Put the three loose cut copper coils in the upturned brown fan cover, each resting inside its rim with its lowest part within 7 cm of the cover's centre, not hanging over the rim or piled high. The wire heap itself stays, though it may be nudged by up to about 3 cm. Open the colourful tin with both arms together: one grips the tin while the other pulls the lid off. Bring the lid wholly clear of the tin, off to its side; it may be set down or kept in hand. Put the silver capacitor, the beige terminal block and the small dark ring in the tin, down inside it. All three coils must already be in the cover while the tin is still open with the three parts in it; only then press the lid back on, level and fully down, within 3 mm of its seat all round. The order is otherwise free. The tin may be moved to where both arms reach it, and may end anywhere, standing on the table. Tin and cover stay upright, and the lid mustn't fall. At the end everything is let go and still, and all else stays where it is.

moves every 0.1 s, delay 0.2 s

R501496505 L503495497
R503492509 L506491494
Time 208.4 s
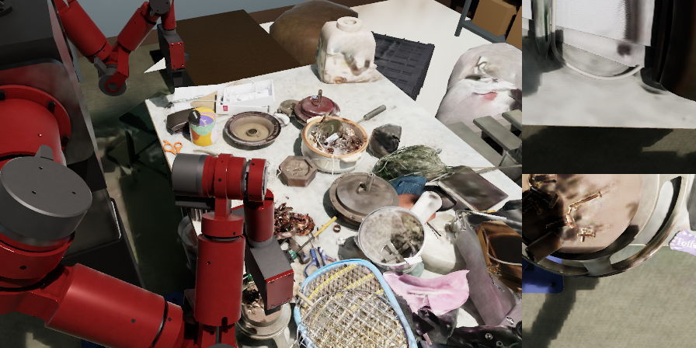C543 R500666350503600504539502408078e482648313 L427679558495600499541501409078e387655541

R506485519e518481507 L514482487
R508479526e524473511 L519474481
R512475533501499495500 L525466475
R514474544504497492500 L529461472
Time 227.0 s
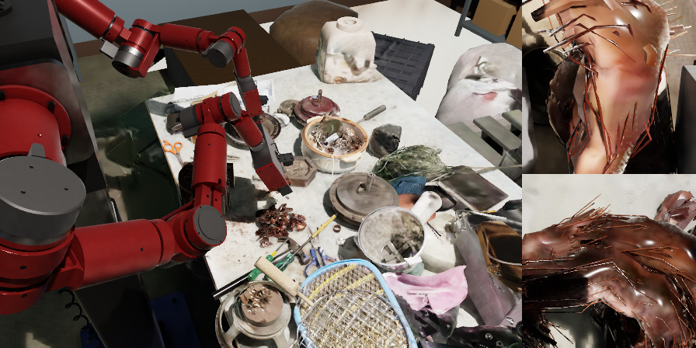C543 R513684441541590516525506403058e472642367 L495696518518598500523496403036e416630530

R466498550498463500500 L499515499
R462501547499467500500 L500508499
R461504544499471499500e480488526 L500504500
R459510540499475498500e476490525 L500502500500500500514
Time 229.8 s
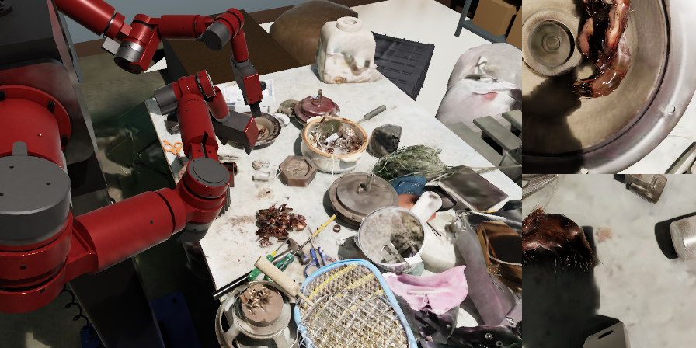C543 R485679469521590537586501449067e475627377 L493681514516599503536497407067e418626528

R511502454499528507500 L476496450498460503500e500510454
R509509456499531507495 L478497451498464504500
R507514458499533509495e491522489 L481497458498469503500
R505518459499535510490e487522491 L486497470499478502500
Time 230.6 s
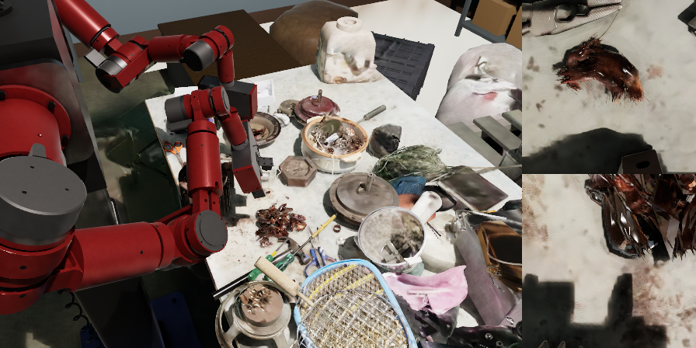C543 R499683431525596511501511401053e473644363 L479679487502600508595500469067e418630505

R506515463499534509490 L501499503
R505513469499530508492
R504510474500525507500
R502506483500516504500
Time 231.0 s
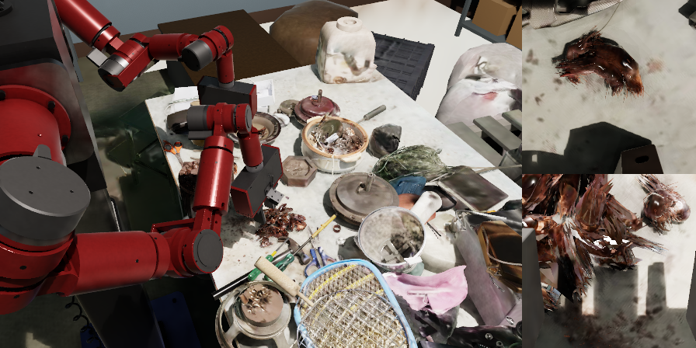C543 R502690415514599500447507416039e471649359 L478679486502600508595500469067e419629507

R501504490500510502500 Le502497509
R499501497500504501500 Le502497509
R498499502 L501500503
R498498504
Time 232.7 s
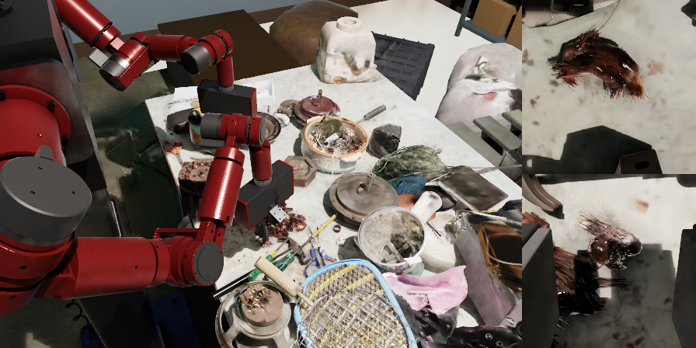C543 R503693408509600498434504425032e471651354 L478683486503600508595500470067e418630508

R498510502501470498500 L493546494500496501500
R498511501501470498500 L494541495499497501500
R499510501501470498500 L495535497
R499511501501470499500 L497525499
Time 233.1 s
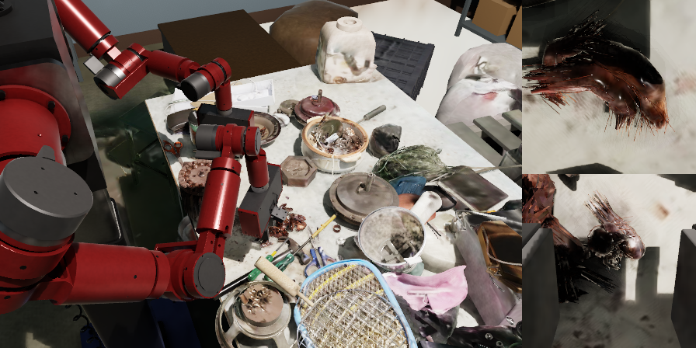C543 R503697409511599504470507405031e473653349 L476700483502600507597499476067e415637507

R499511501501470498500 L498517500
R499513500501475498500 L499510500
R499515499501480499500 L500506500
R499516499500488500500 L500502500500500500481
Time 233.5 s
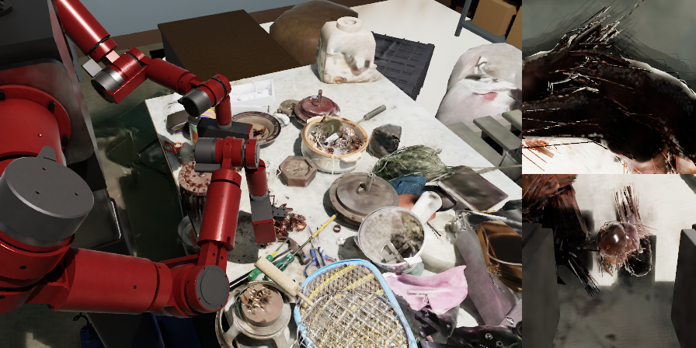C543 R502701410510599511515510402031e474653343 L475710483502600507597500477067e413639506

R499516499500494500500 L500500499500500500481
R499513500500497500500 L500500499500500500490
R500511499 L500500500500500500490
R500507499 L500500500500500500490
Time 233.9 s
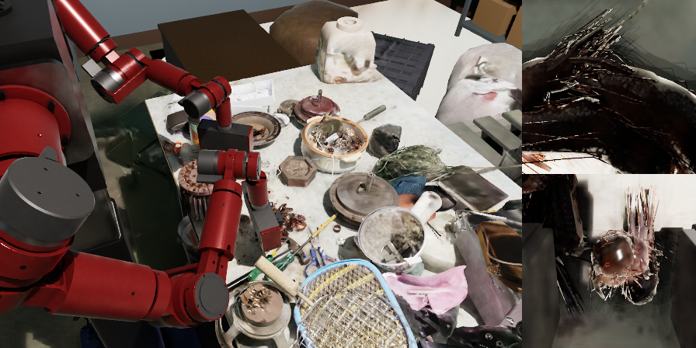C543 R502707411508599514531511406031e474654339 L475711483502600507597500477058e413639506

R499504499
R500502500500500500479
R500501500500500500479
R500500500500499500491
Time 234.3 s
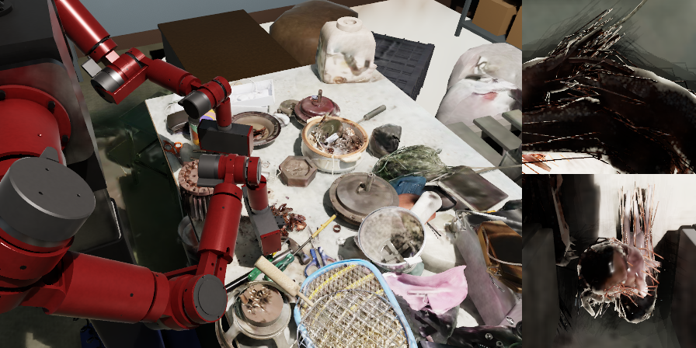C543 R502710410508599514531510406025e474655339 L475711483502600507597500477058e413639506

R499500500500499500492
R499500500500500500492
hold
hold
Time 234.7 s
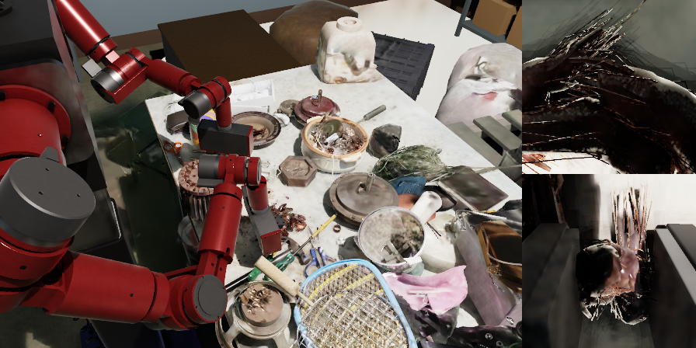C543 R502710410508599514532511406018e474655339 L475711483502600507597500477058e413639506

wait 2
R500496499500500500505 L500495500500500500505
R499492499 L500490500
R499484499 L502482502
R499478498 L503475503
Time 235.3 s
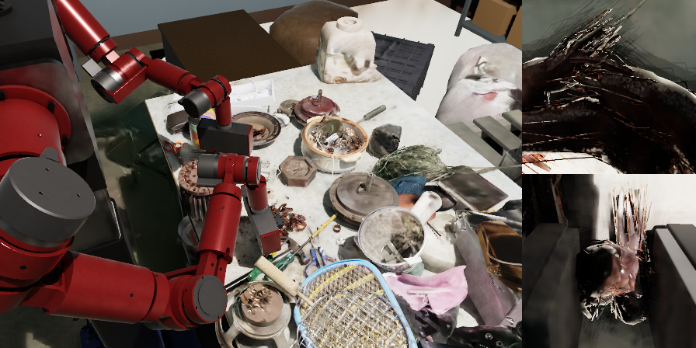C543 R501709410508599514532510406018e474654339 L475709482501600507597500477058e413639506

R498468501 L509471511
R496461503 L514470519
R495461507 L522473530
R495464509 L527477537
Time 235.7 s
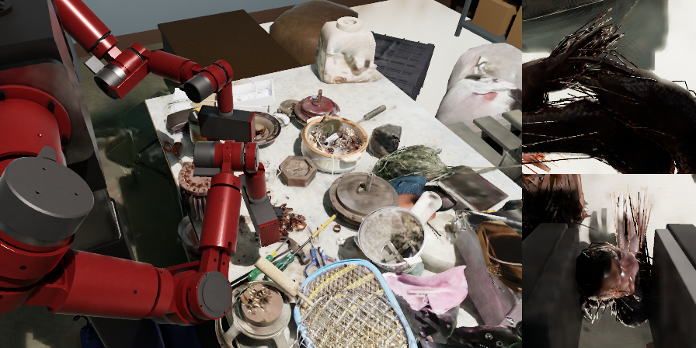C543 R500698409508599513531510406018e476652340 L477699486501600506597500477058e415635508

R497474508 L527482545502500497500
R498482506 L525486549503501494500
R499491503 L519493552504502494500
R500497502 L515498554505503494500
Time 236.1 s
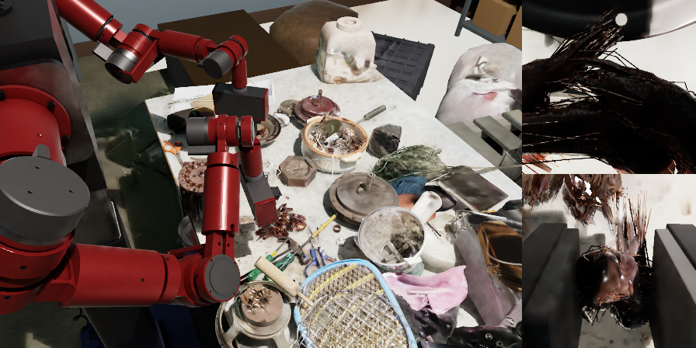C543 R498686412508599513532510406018e479649345 L488690502504600508597498476058e420626515

L510502549505503493500
L506504543504502493500
L502504531503502495500
L501503521502501497500
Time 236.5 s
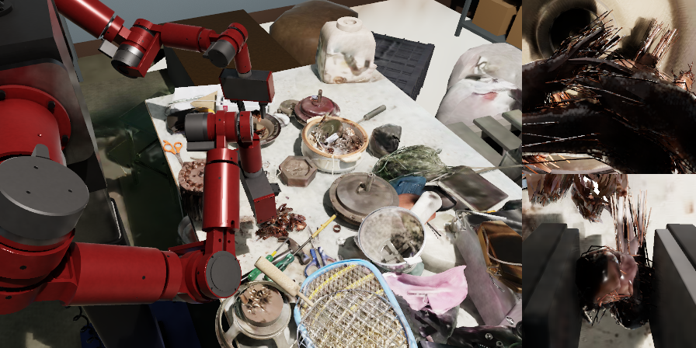C543 R498684412508599514532510406018e479648346 L494689522515598513595489471058e418627526

L500502510
L500501503
hold
hold
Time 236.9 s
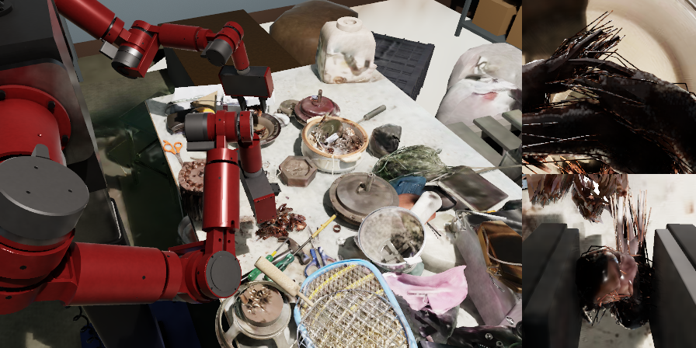C543 R498684412508599514532510406018e479648346 L495690529519597515594486470058e415631531

hold
R499500506500498499500 L500503500499496499500
R498500513501495498500 L500507501498492499500
R497499526502491495500 L500514501496484498500
R496499536502488493500 L500519502494477497500
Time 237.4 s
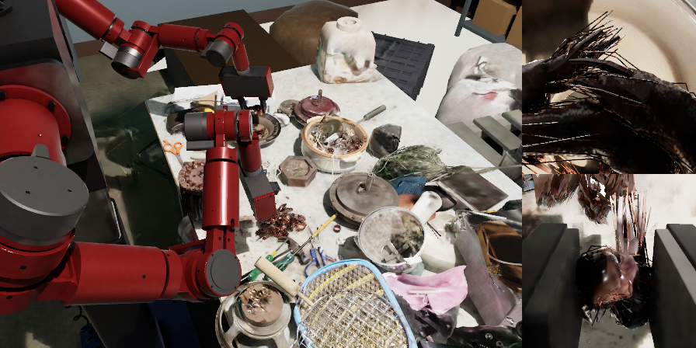C543 R498684414509599514534511406018e479647348 L495691529519597515595485474058e415631531

R494499547503484492500 L499524501493478497500
R494498555504481491500 L499526501494479498500
R493498557503481490500 L499521501496486499500
R493498557503481490500 L500515500498493499500
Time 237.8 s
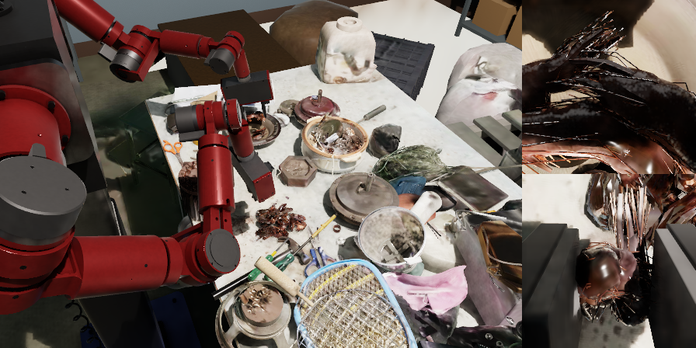C543 R496684432515596521553510416018e478644356 L495700530519597513598480506058e414633529

R490499556503481491500e483490532 L499510500
R486501554503482492500e479491532 L499506499
R477504553503483495500 L500503499500500500514
R475506550502483495500 L500501500500500500509
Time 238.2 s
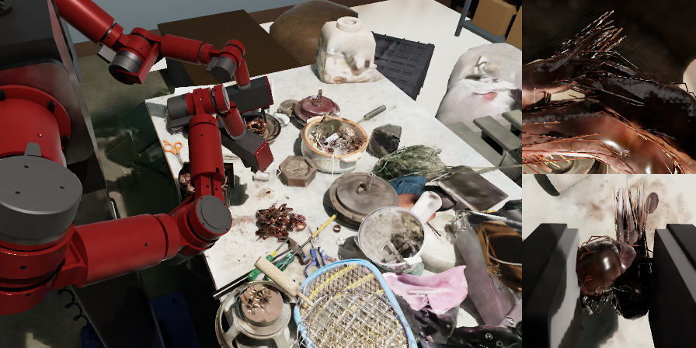C543 R493684456521593531576505435018e474638369 L495705530519597512596479516058e414634527

R474512543501484496500
R474517537500487497500
R480524526500491498500 L499496500
R485530518500493499500 L499492500
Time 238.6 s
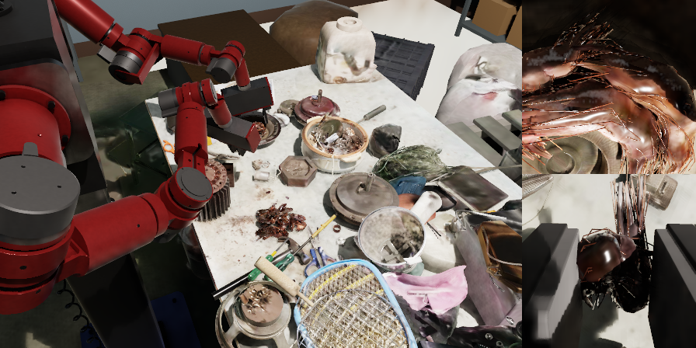C543 R483688476518590539589501455018e464633381 L495706530519597512596479516067e414634527

R492534508500497500500 L500484500
R496533502 L501477500
R498527499 L501470501
R499519499 L501465501
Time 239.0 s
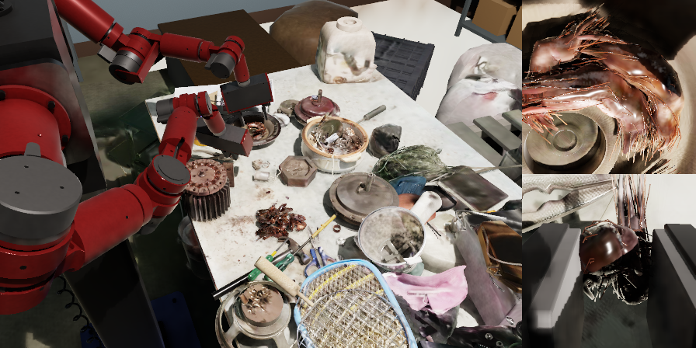C543 R479700482517590541592500462017e454632387 L495701530519597512597479516067e414634528

R499511500e498495503 L502468500
R499506500e504495501 L502473500
R505502498499499498514 L501481500
R502500499500499499512 L501487500
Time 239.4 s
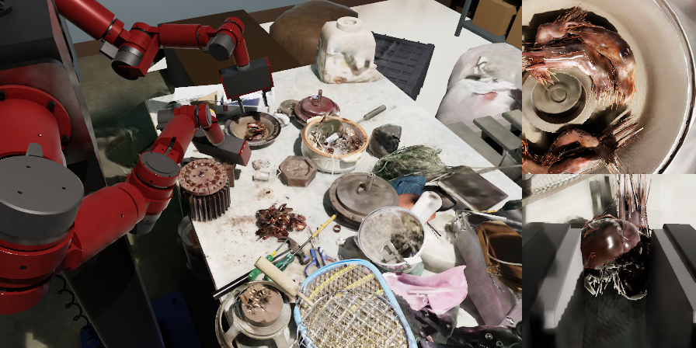C543 R477708482516590541592501462017e450632389 L495688530519597512596479516067e415631529

L500494500
hold
R500493499
R500486499
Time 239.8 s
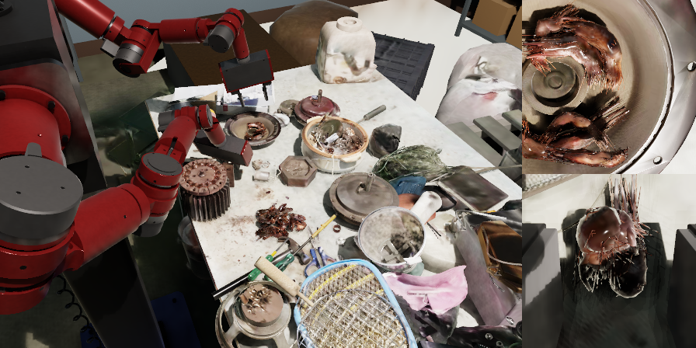C543 R478708482517590541593500463029e453631388 L495683530519597512596479516067e416630529

R503472498
R503461496
R512456491500503500500e533487489
R518455486500506500500e530488488
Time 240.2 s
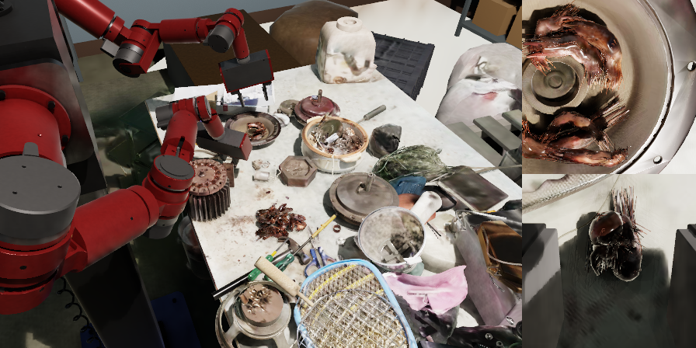C543 R478699481516590540593500462029e459630385 L495683530519597512596479516067e416630529

R530463478500510500500 L498500494500502501495
R537472472501513502500 L496499488500504502495
R544479466500515502500 L492497476500509503490
R547483463500516501500e517510478 L488497466500512504490
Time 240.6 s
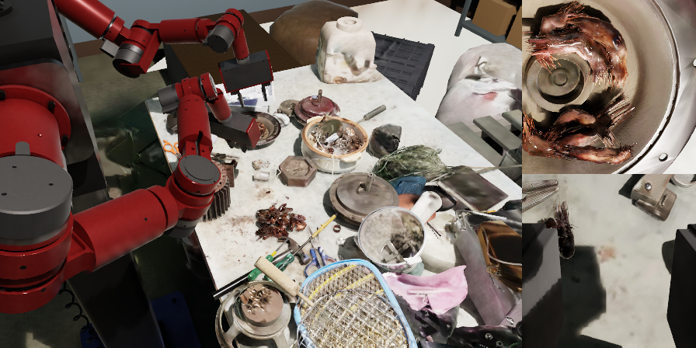C543 R486683473520591538588501452029e471627380 L494683529518598512597480515064e416630528

R547490462501513500500e512517476 L485496455500515506490e502505477
R542498461501511501500 L483495448501518507490e503503472
R543505458501508500500 L482495444500518507490
R543509457501505498500 L481495445500518507490
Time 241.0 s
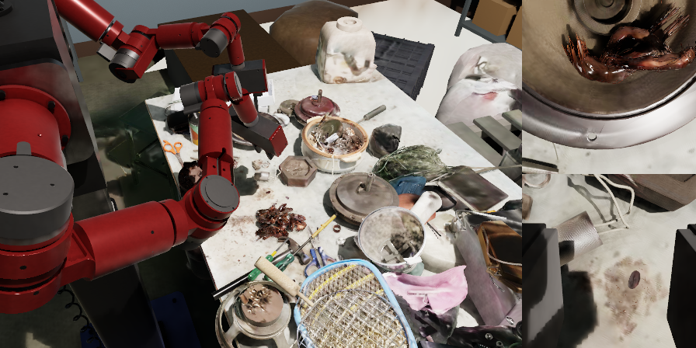C543 R505677458526591533576502435029e479631370 L488682514512599510599488495050e417631522

R543514455501503497500e507523463 L484495452500516506490
R542517455502503497500e503523462 L487495459500514505493
R539519455502503498500 L491496472500510503500
R541517454501502497500 L494497481500506502500
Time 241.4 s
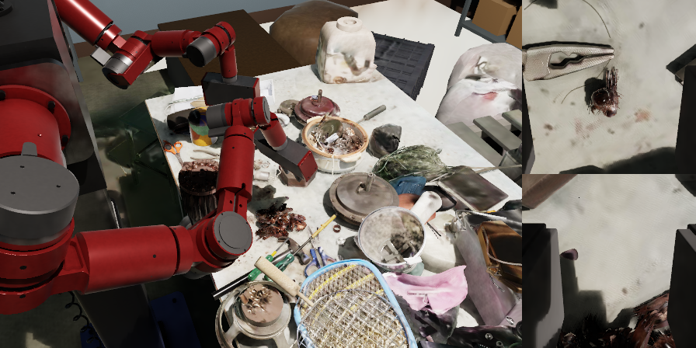C543 R523681441531589533572501430029e484637355 L481680493505600508596498471037e418630512

R537515459501502498500 L497499491
R533513464501502498500 L500500497
R523509474
R514506482 Le502498506
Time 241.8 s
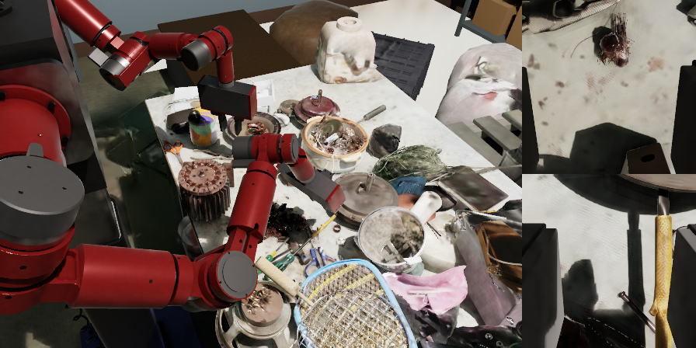C543 R539688424534587535570501429029e486642341 L479679486503600508593501464035e419629508

R507502492 Le502498506
R503500497 L500499502
hold
hold
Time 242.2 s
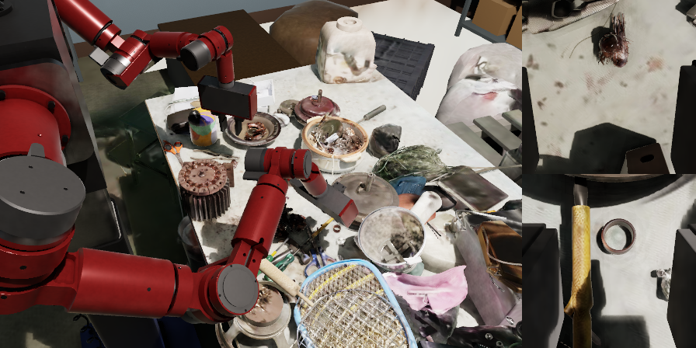C543 R544690418535587535570501428029e487643336 L479679486503600508593500464035e419628509

hold
hold
hold
hold
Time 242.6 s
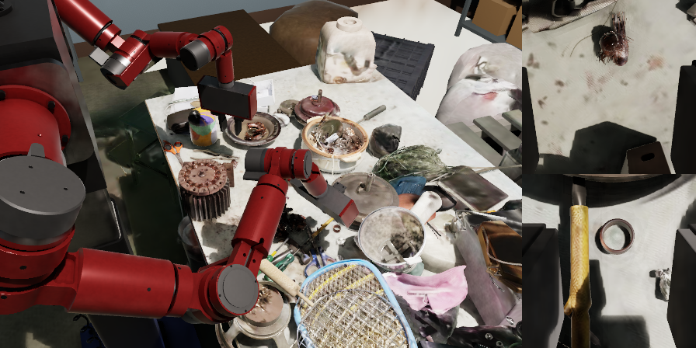C543 R544690418535587535570500428029e487643336 L479679486503600508593500463035e419628509

R499504499504501497478 L500506499
R499509497508501494478 L500512499
R499518494512500492493 L500525498499499499500
R500523494514501490500 L500535496
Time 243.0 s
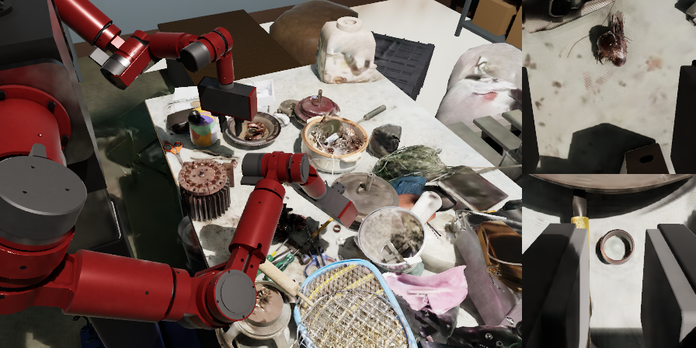C543 R544690418539584539569501428010e485645333 L479681486503600508593500463035e419629509

R501525496508501495500 L498543496499499499500
R503523502503500499500e495504498 L499546496498499499500
R506515506 L498541498
R506513505 L497534499
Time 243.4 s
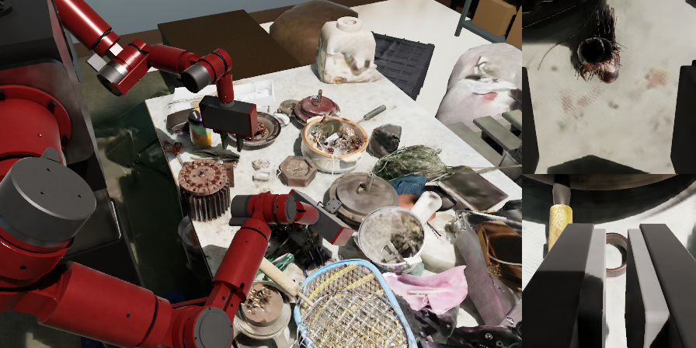C543 R545698418547572551569505428005e477653324 L480696484506600506594497465035e416634509

R505509506500500500521 L498525499
R504507505500500500521 L498517499e495506493
R503506504500500500507 L499510500e496506494
R503506504 L499506498
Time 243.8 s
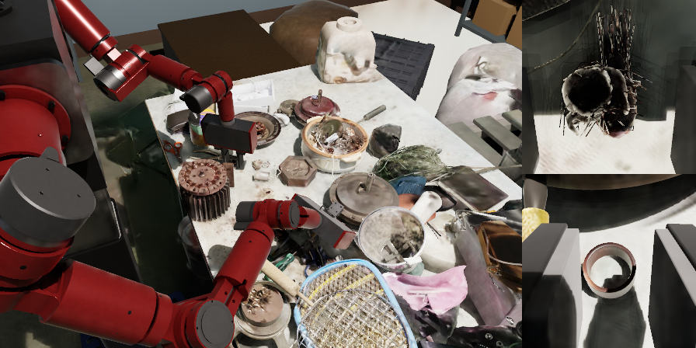C543 R548703420548572551569505428022e477653327 L479708484506600506594497465035e414638508

R503506504 L500502499500500500475
R503506504 L500500499500500500475
R503506504 L500500499500500500490
R503507504 L499500500500500500492
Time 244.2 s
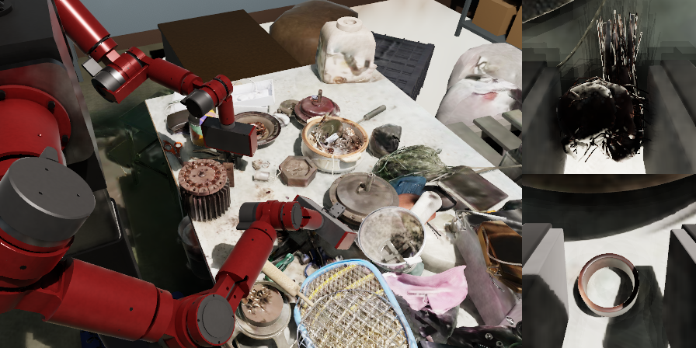C543 R549706421548572551569505428026e477653329 L479711484505600506594497465020e413639506

R502505503 L500500500500500500491
R501503502 L500501500500500500491
R501501502500500500486
R500500501500500500486
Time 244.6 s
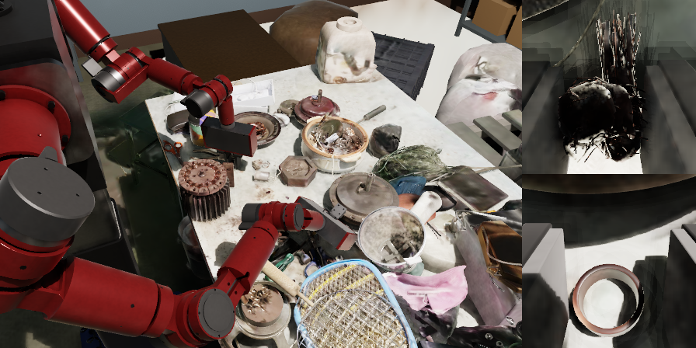C543 R550708422548572551569505428026e477653331 L479711484505600506594497465019e413639506

R500500500500500500494
R500500500500500500494
R500500500500500500494
R500500500500500500504
R498497498 L500495500500500500505
R496494496 L500490500
R492488492 L501480502
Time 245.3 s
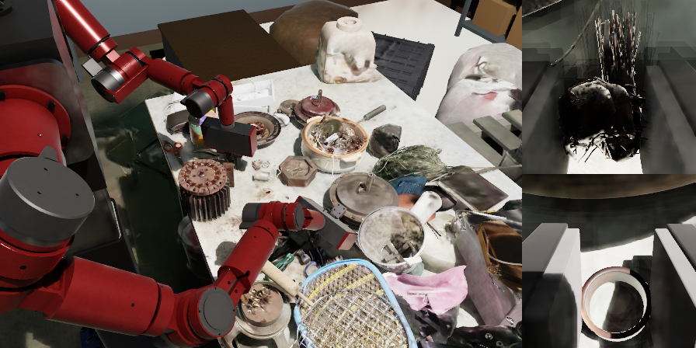C543 R550708423548572551569505428018e477653331 L479710484505600506594497465019e413639506

R489482489 L502473504
R487472489 L508469513
R485464491 L512467521
R487462497 L516470532500502499500
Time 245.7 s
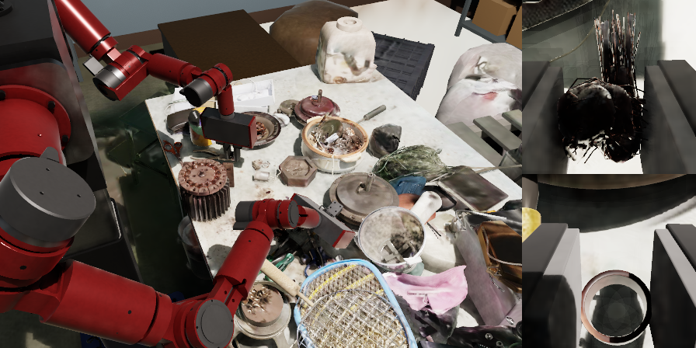C543 R546701419548572551569505428018e477653326 L479701485505600506594497465019e414637508

R489463501 L519476539500504499500
R492471503 L515483540501509499500
R495480503 L511488536502515499500
R498491502 L505495531502522499500
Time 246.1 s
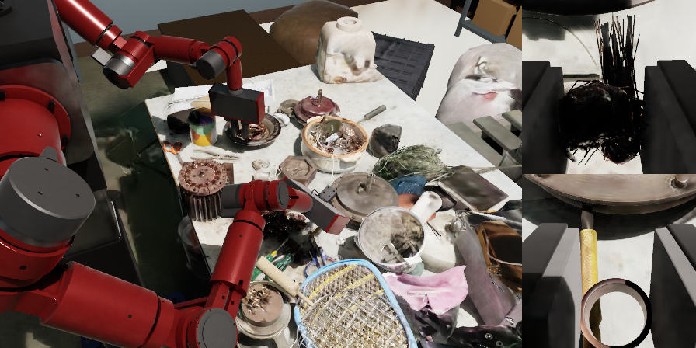C543 R541687418548572551569505428018e479652323 L485691499506600505591497460019e418631515

R500497501 L500499527502527499500
L497502525502528499500
L497502524502528499500
L497503524503529499500
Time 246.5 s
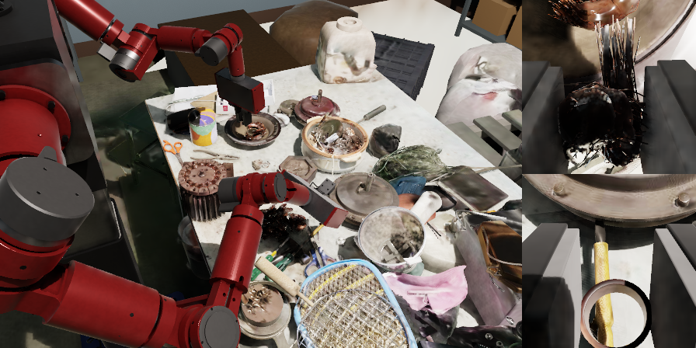C543 R540683419548572551569505428018e480651323 L487689511509599505571497430019e417630525

L497503525503529499500
L497502522502525499500
L498502519502521499500
L498501513501515500500
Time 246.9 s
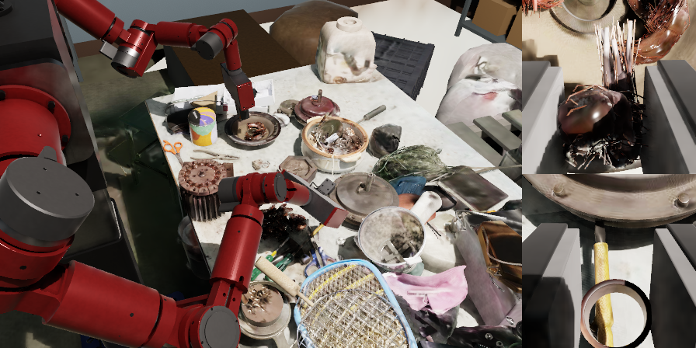C543 R540683419548572551569505428018e480651323 L486690520513599503534499406019e413632535

L498500509501509500500
L500500504500504500500
hold
Le499503497
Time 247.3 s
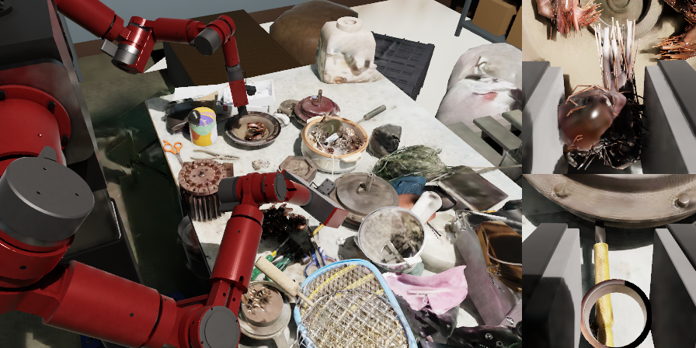C543 R540683419548572551569505428018e480651323 L485690525514599502515500401019e412631541

Le499504497
hold
hold
hold
